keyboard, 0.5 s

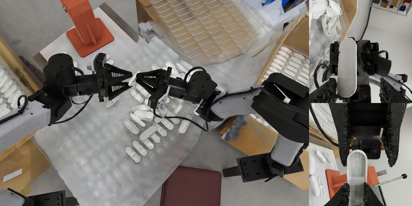R -45 649 313, -96 -4 27, 13 -94 31, 18. L -79 626 295, 95 20 22, 14 -95 27, 48. Camera 830, 0 94 34, 100 0 0

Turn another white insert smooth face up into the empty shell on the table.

R> x4 L> f1
